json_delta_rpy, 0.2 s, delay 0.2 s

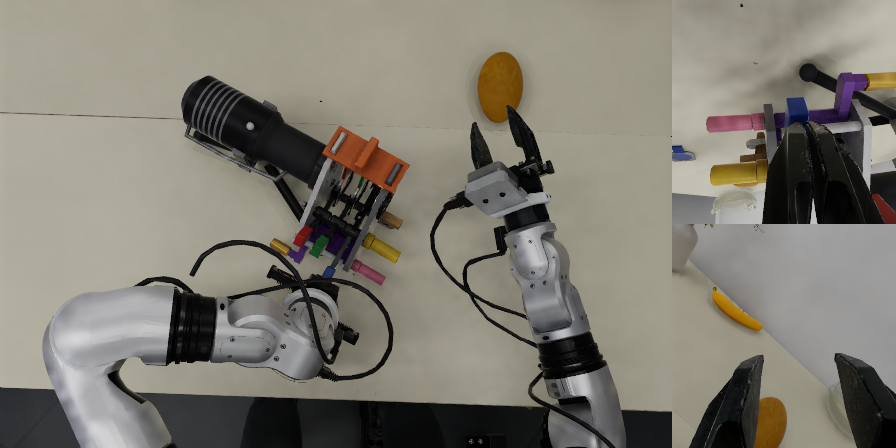R 439 -164 186, 96 29 5, 19 -72 67, 38. L 256 34 108, 49 -8 -87, 40 91 14, 0. Camera 144 13 840, 25 1 -97, 3 -100 0

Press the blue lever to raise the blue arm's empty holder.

{"right": {"position": {"x": -2.4, "y": -9.7, "z": -14.3}, "rotation": {"roll": 5.8, "pitch": 2.1, "yaw": -5.3}, "grip": 0.48}, "left": {"position": {"x": -5.2, "y": 2.9, "z": 14.0}, "rotation": {"roll": -0.1, "pitch": -0.1, "yaw": 0.2}}}
